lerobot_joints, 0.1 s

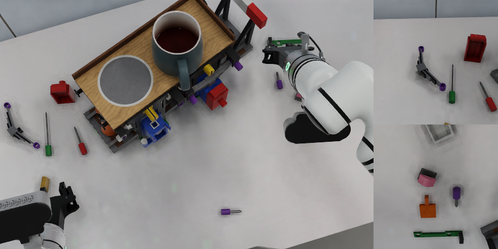R joints 30 111 -98 -82 5 71 220, 499 -273 104, 59 -14 -80, 24 97 0, 22. L joints 8 -117 124 108 11 -57 -35, 370 196 63, 67 -2 -75, -2 -100 0, 28. Camera 166 10 922, 28 -9 -96, -29 -96 0
{"right_j1.pos": 29.6, "right_j2.pos": 111.5, "right_j3.pos": -97.9, "right_j4.pos": -82.2, "right_j5.pos": 5.3, "right_j6.pos": 71.2, "right_j7.pos": 219.6, "right_grip.pos": 36, "left_j1.pos": 8.3, "left_j2.pos": -116.7, "left_j3.pos": 123.6, "left_j4.pos": 107.5, "left_j5.pos": 11.4, "left_j6.pos": -57.1, "left_j7.pos": -35.1, "left_grip.pos": 46}

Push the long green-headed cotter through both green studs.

{"right_j1.pos": 33.3, "right_j2.pos": 111.7, "right_j3.pos": -97.1, "right_j4.pos": -69.7, "right_j5.pos": 5.8, "right_j6.pos": 62.1, "right_j7.pos": 219.2, "right_grip.pos": 35, "left_j1.pos": 8.3, "left_j2.pos": -116.6, "left_j3.pos": 123.6, "left_j4.pos": 107.5, "left_j5.pos": 11.4, "left_j6.pos": -57.1, "left_j7.pos": -35.1, "left_grip.pos": 47}
